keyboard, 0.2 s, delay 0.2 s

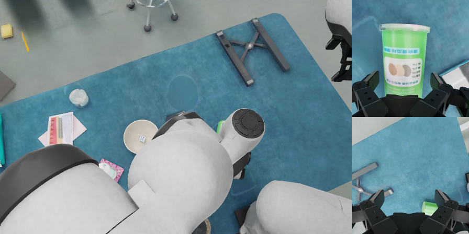R 388 576 368, 0 100 0, -5 0 -100, 85. L 145 849 190, -1 100 0, -97 -1 24, 85. Camera 891, 0 93 36, 100 0 0

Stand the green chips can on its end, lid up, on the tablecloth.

L> a1 q1 j1 x40
